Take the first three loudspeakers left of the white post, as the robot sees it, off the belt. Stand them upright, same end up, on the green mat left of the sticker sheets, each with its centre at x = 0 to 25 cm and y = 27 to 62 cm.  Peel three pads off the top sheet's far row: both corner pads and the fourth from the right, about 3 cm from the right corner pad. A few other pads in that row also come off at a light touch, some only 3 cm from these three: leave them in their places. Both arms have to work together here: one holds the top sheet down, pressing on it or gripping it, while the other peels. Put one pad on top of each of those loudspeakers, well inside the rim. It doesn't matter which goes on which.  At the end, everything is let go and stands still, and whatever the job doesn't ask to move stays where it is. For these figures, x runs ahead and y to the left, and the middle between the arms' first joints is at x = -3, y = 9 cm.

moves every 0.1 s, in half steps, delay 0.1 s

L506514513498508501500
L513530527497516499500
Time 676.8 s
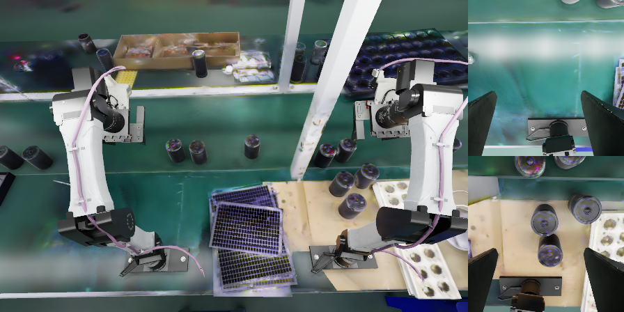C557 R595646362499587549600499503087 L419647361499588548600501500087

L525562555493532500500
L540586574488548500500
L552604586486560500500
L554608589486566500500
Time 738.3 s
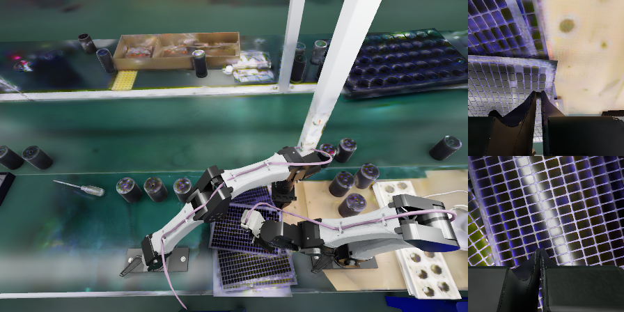C557 R512715307433568529539500592000 L536708331498600502600502493005

R521522499498502489500 L500494500
R519522497496502490500
R518520498497502492500
R518520498497502492500
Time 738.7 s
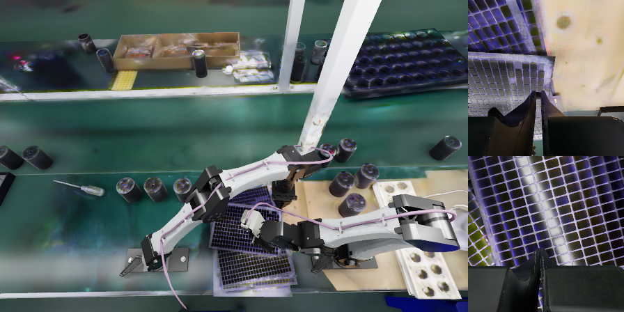C557 R512715307433568529539500592000 L536707332499600503600501493005

R518522498496502490500
R521522499498502489500
R518520498496502490500
R518520498497502492500
R518520498497502492500
R518520498497502492500
R521522499498502489500
R521522499498502489500 L476490499
R518520498497502492500 L450478499
R513512501497502492500 L404460502
R511508502497502492500 L374446511
R505500504497502492500 L351448523
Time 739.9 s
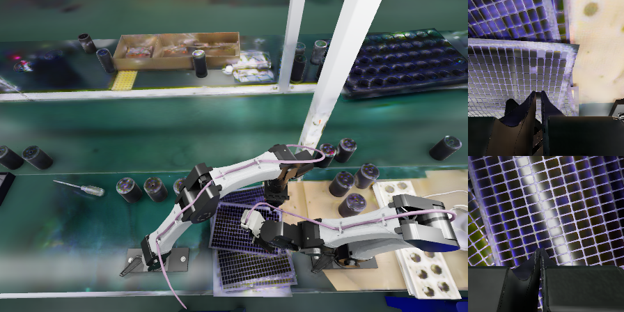C557 R512715307433568529539500592000 L523701331498600502600502493005

R499492503497500492500 L347460528
R498488504498500497500 L345478532
R493482504 L343488533498506504496
R490472504502500506500 L343492533495506503496
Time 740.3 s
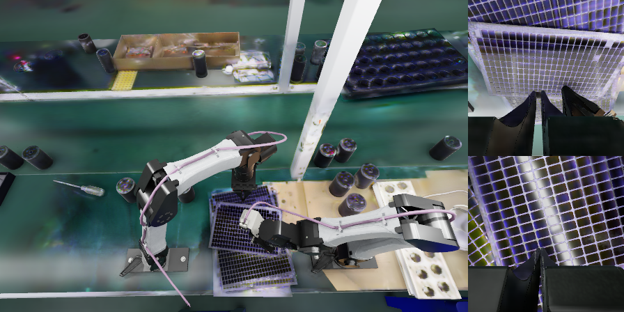C557 R512716307435571527539500592000 L497692337500600504600500497005

R487462506503502512500 L343492533497508502496
R489442505503502508500 L343496528497510502496
R492424505501502502500 L341498522495512503496
R490400504503502505526 L340504516492514503496
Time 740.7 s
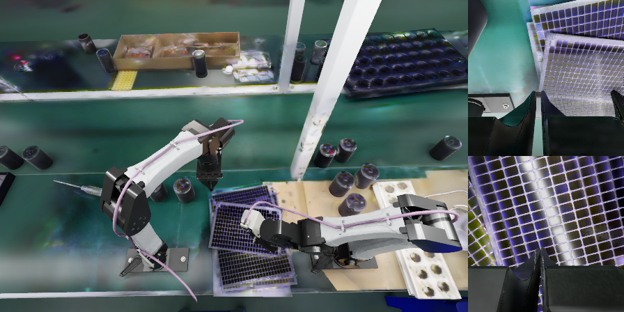C557 R517715306441577526538498592000 L470688344500600506600500499005

R479374501503502517526 L338508510492514503496
R483364499506504525540 L340514504491516501496
R492366495505504527536 L343514502491518501496
R498378494506504525540 L345516501490518499496
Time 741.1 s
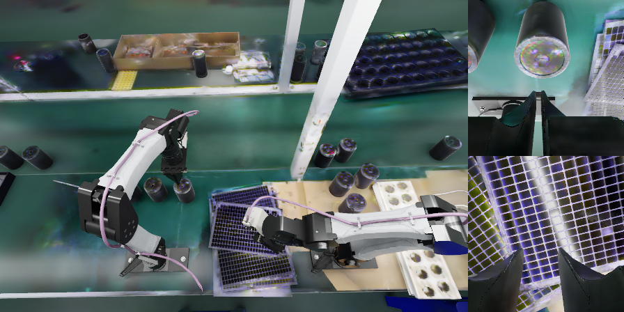C557 R521705304444579524537498593053 L442687348498600506600502501005

R499386498506506525534 L346516503491520496496
R486406504508508523520 L346516503491520496496
R478424509508508523508 L349516508492520495496
R475438513507508522500 L364520517494520494496
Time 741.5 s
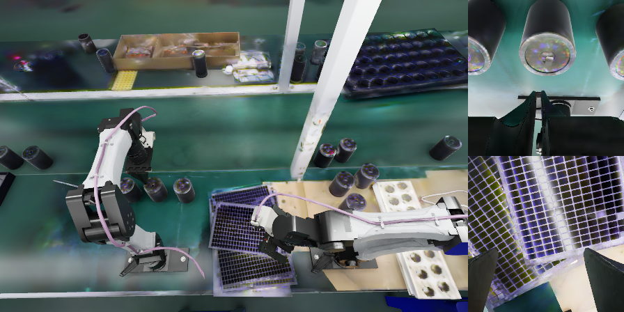C557 R524697302442578524537499593087 L414687348497600504600503501005

R478442514508506521500 L375524520496518493496
R477442512507506519500 L420542520496518493496
R477442512507506519500 L458560519497514492496
R480452510506504517500 L490560514497512492496
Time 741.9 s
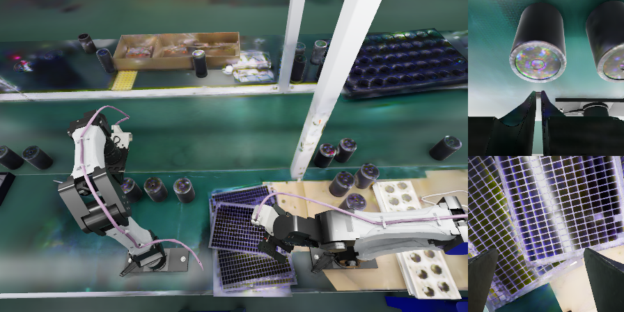C557 R523695302440576525538499593087 L398690350496600504600504497005

R488472507505504511500 L506560501494508490496
R495488503 L510552494491504489496
R494494502 L510540494491502489496
R496496500 L510534494491500489496
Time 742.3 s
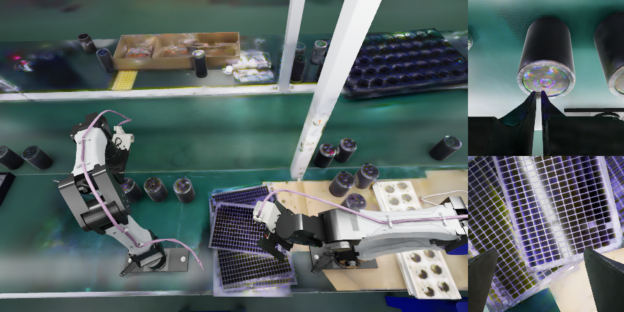C557 R522691303437572529540499592087 L397694351496600506600504493005

R497498499 L510532496491500489496
L510534496491500489496
L510532496491500489496
L508526495494500490496
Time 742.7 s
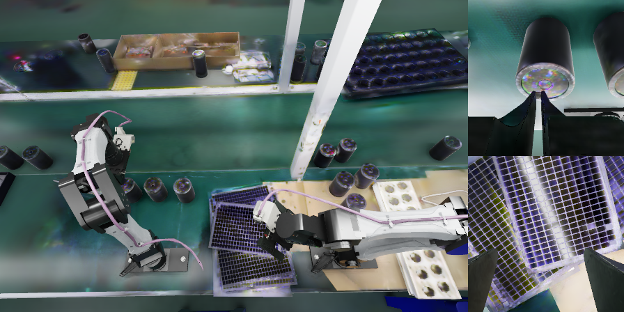C557 R521690303437572529540499592087 L397696351498600503600502493005

L505514497497500495496
L503506501
hold
hold
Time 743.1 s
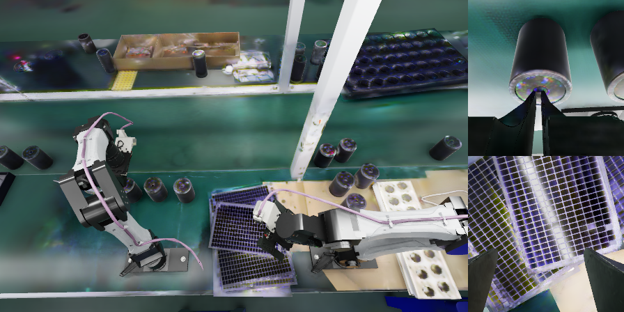C557 R521690303437572529540499592087 L398698350500600502600500493005

L501502502500500500518
L500500500500500500518
L503500501499498498514
L507498500
L509472499
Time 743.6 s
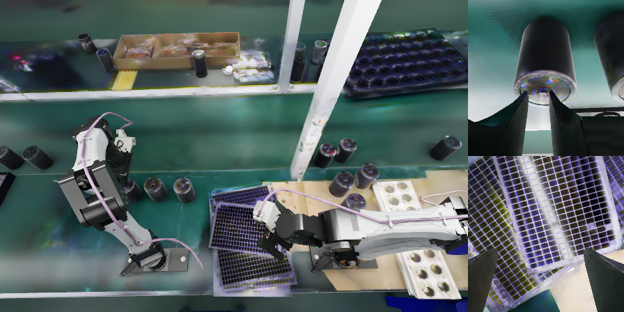C557 R521690303436572529540499592087 L397698350499600502600501492021

L507444500
L523404509515496498520
L533374522533492503520
L564358519550488504540
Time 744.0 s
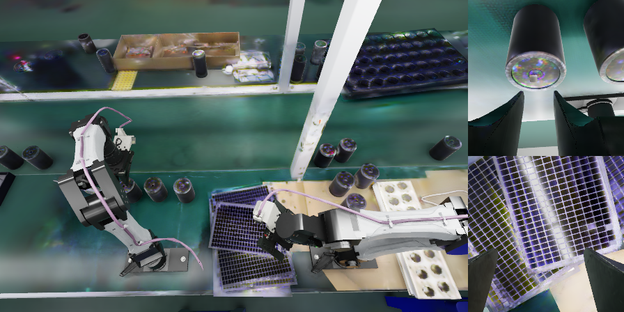C557 R521690303436572529540499592087 L400690349504600500600496494041

L592346518565484506531
L591366513561486504533
L579392505549484500517
L545434504529486498509
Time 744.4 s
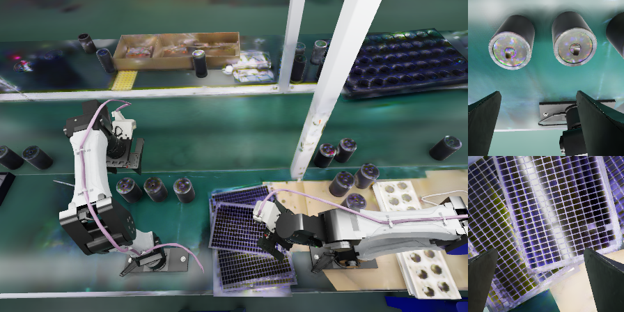C557 R521690303436572529540499592087 L413671350500596529600500497087

L522460505516490499500
L508470505512492500500
L506470506511496502500
L506470506511498502500
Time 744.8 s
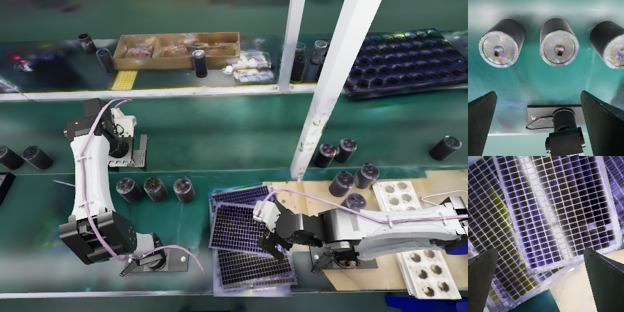C557 R521690303436572529540499592087 L415669350501595531600499501087

L503470505511498502500
L502474503509498504500
L502482499507500503500
L502490499
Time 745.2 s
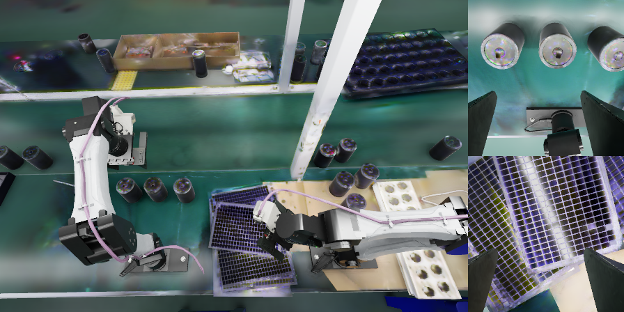C557 R521690303436572529540499592087 L416666351500593536600499502087

L499496498
hold
hold
hold
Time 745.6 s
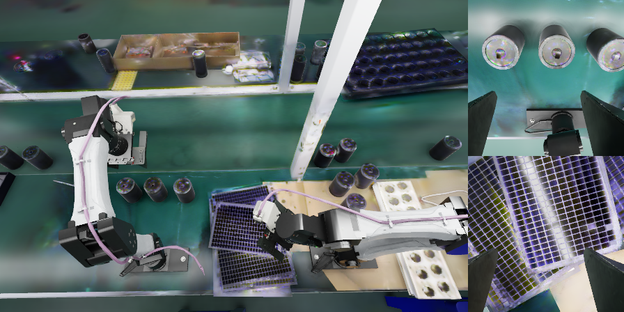C557 R521690303436572529540499592087 L416666351500593536600499502087

hold
hold
hold
hold
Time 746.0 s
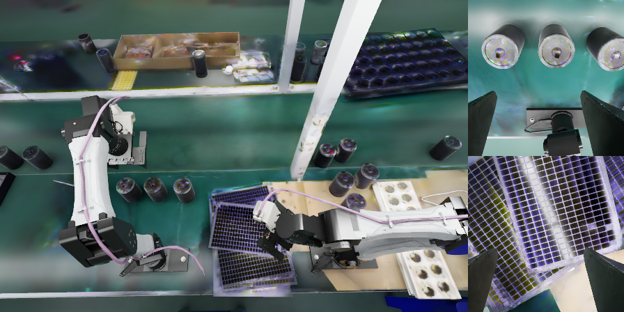C557 R521690303436572528540499592087 L416666351500593536600499502087

hold
hold
hold
hold
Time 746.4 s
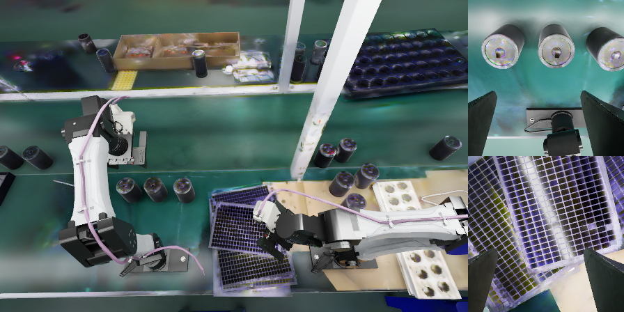C557 R521690303436572528540499592087 L416666351500593536600499502087

hold
hold
hold
hold
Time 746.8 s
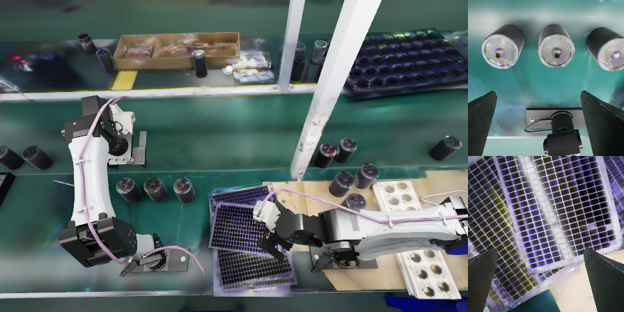C557 R521690303436572528540499592087 L416666351500593536600499502087

done
